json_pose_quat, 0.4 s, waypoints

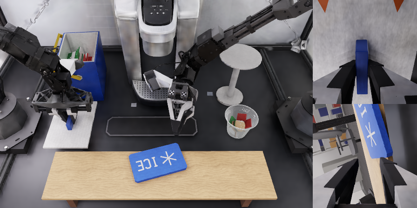R -88 -49 128, -89 25 -38, 34 -20 -92, 25. L -15 255 73, 0 0 -100, 0 -100 0, 12. Camera -497 0 668, 68 1 -74, 0 -100 -1
{"right": {"position": [-0.088, -0.049, 0.128], "rotation": [0.426, -0.687, -0.468, 0.357], "gripper": 0.025}, "left": {"position": [-0.015, 0.255, 0.073], "rotation": [0.000, -1.000, -0.001, 0.001], "gripper": 0.012}}

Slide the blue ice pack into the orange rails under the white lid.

{"right": {"position": [-0.079, -0.051, 0.092], "rotation": [0.487, -0.609, -0.487, 0.392], "gripper": 0.026}, "left": {"position": [-0.015, 0.254, 0.073], "rotation": [0.000, -1.000, -0.001, 0.000], "gripper": 0.000}}
